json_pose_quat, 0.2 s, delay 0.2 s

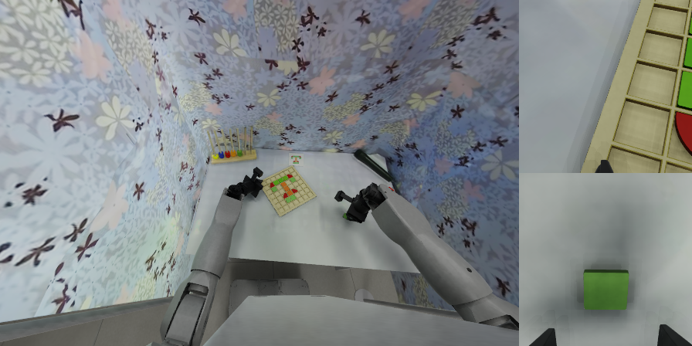R 426 -362 43, 0 -1 -100, 81 -59 0, 49. L 614 50 19, 60 -59 -55, -70 -71 -1, 0. Base. Camera 162 61 824, 53 0 -85, -1 -100 0
{"right": {"position": [0.426, -0.362, 0.043], "rotation": [0.004, 0.892, 0.452, -0.005], "gripper": 0.049}, "left": {"position": [0.614, 0.050, 0.019], "rotation": [0.178, 0.813, -0.337, 0.441], "gripper": 0.000}, "base": [0.000, 0.000, 0.000]}

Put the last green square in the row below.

{"right": {"position": [0.429, -0.358, 0.036], "rotation": [0.001, 0.893, 0.450, -0.001]}, "left": {"position": [0.608, 0.053, 0.009], "rotation": [0.173, 0.820, -0.337, 0.429]}}
